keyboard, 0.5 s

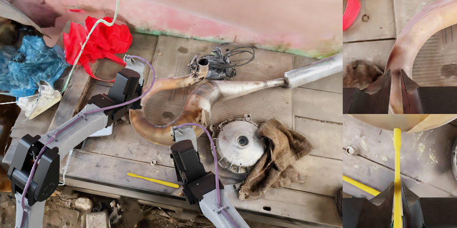R 42 925 273, -13 76 63, 97 -2 23, 11. L -121 926 519, 20 67 72, 96 -1 -26, 14. Camera 1006, 0 90 44, 100 0 0

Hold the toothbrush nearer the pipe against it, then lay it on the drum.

R> d1 r3 s1 x11 L> d1
